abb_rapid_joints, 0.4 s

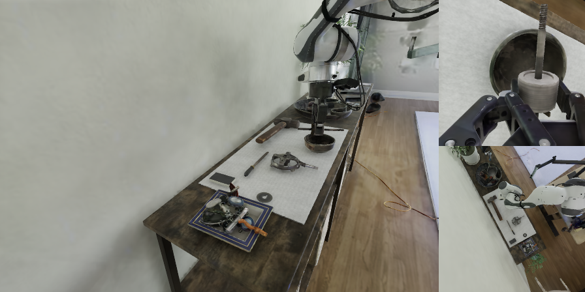R joints -22 44 -21 -91 26 117 -75, 504 -376 74, -9 26 -96, -32 91 27, 44. Camera 384 427 408, 50 -74 -45, -84 -53 -7
MoveAbsJ [-22.1,43.8,-21.2,-91.2,26.0,116.6,-74.5], vmax, fine, tool0;
g_MoveTo 43.5;

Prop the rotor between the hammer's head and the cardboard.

MoveAbsJ [-19.3,44.1,-21.8,-86.0,14.7,115.5,-84.6], vmax, fine, tool0;
g_MoveTo 2.6;
